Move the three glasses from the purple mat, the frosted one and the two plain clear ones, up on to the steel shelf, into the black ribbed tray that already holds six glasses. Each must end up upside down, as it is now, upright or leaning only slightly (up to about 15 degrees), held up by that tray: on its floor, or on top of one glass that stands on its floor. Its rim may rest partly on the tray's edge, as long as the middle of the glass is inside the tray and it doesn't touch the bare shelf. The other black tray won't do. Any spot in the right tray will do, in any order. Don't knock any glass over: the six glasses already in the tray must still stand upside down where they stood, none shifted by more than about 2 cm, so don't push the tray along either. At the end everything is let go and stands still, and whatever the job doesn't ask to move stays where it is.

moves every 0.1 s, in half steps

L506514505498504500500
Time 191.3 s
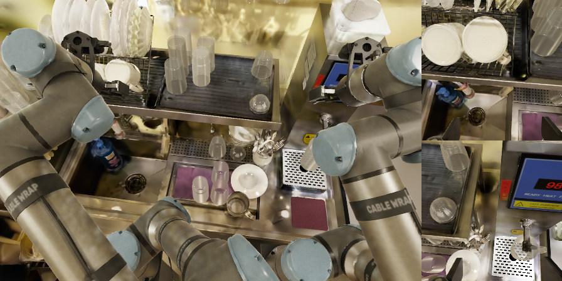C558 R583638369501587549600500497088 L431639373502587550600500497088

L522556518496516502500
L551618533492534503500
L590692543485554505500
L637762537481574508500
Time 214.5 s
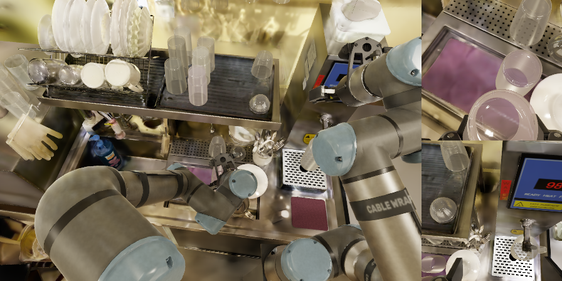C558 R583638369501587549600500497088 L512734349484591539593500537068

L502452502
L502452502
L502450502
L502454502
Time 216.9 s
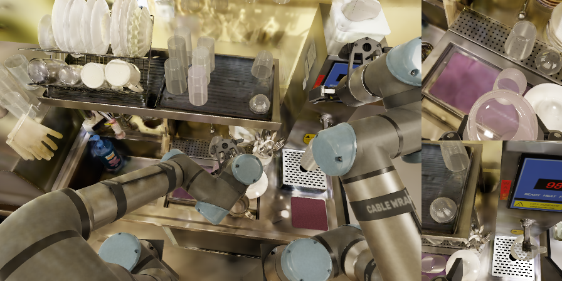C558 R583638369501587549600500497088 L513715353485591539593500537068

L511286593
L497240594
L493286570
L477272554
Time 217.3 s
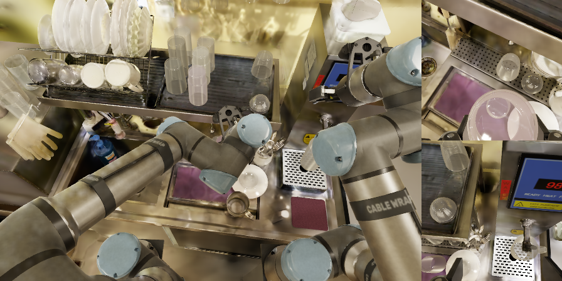C558 R583638369501587549600500497088 L514691363485591539593500537068

L467274535
L460282522
L461318510
L470374503
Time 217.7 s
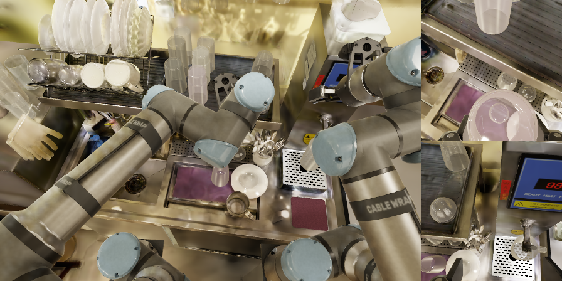C558 R583638369501587549600500497088 L510663367485591539593500537068

L480426500
L490462499
L494482499
L498492500
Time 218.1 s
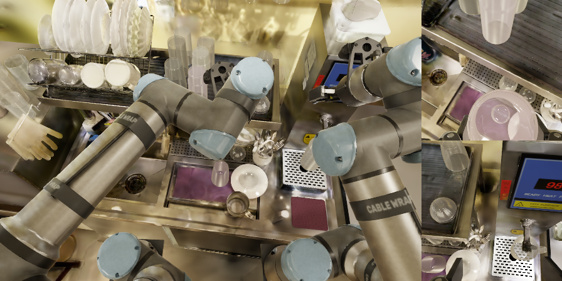C558 R583638369501587549600500497088 L508657367485591539593500537068

L498496500
hold
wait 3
L509500513500502500490
L527494549498512500490
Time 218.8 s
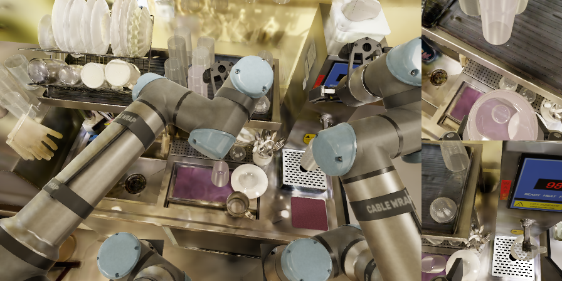C558 R583638369501587549600500497088 L508656368485591539593500537068

L553490601496524500490
L579488662496538500490
L598490718496552500490
L581494685496544500490
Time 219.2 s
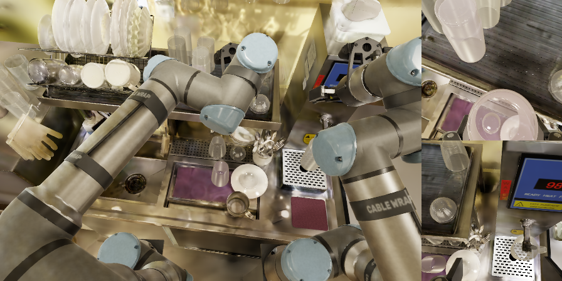C558 R583638369501587549600500497088 L516654384490591539597500524068

L584504713498550500490
L580514729500554500490
L575522744504556500490
L556522692504544500490
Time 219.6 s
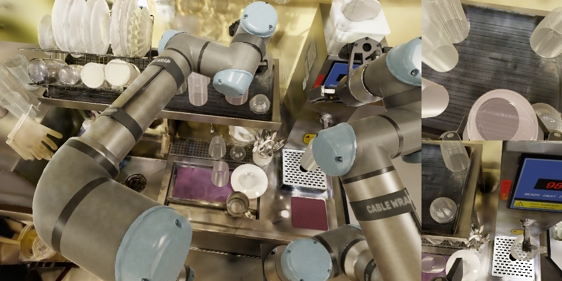C558 R583638369501587549600500497088 L526655410499592540600500502068

L546526673506540501490
L532522632504530500490
L521518590504522500490
L513512557502514500490
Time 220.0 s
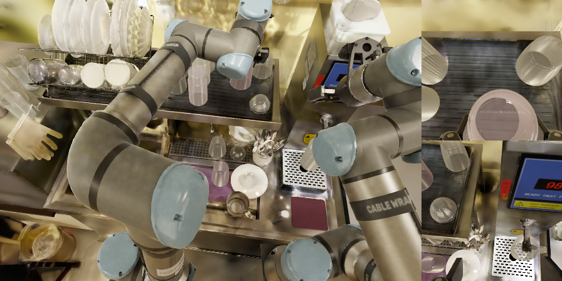C558 R583638369501587549600500497088 L530657427505591542599500488068

L507508531500508500490
L502506516
L501504508
L502504504
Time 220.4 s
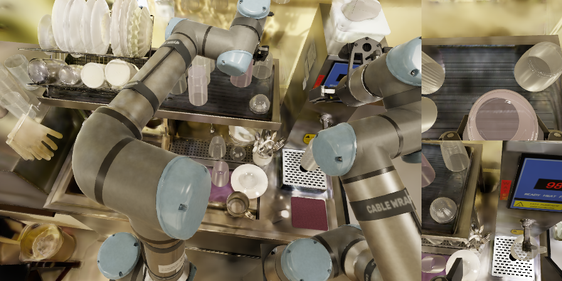C558 R583638369501587549600500497088 L531658430506591542599500486068

L502504502
hold
hold
hold
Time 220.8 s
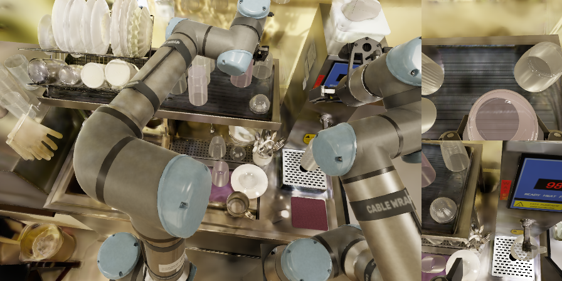C558 R583638369501587549600500497088 L531658431506591541599500486068

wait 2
L500510498
L498522498502498500490
L498534498
L498538498
L500536498
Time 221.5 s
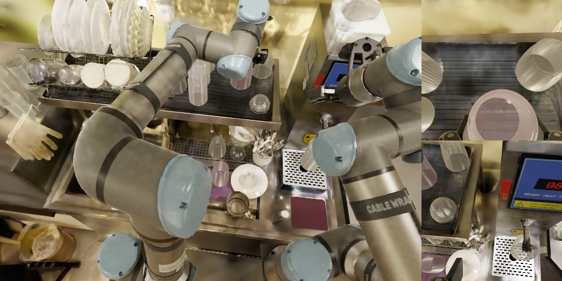C558 R583638369501587549600500497088 L531661431505591542599500486068

L500532498
L500524498
L500520500
L500514500500500498520
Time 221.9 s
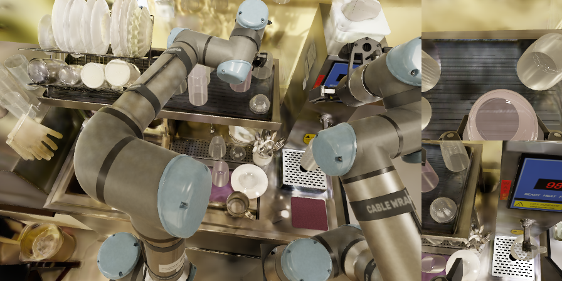C558 R583638369501587549600500497088 L531664430505591542599500487068

L500512500500500498520
L500506500500500498520
L500502500500500500520
L498488500500500500516
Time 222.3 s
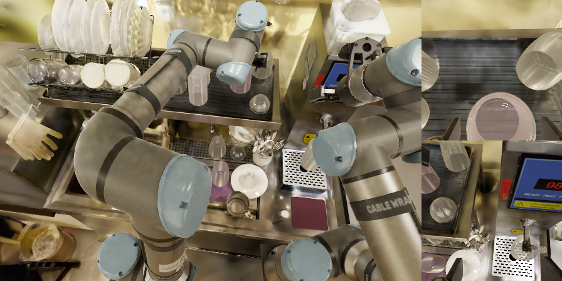C558 R583638369501587549600500497088 L531665430506590542599500487087

L498476500
L498464500
L498458500
L498452500
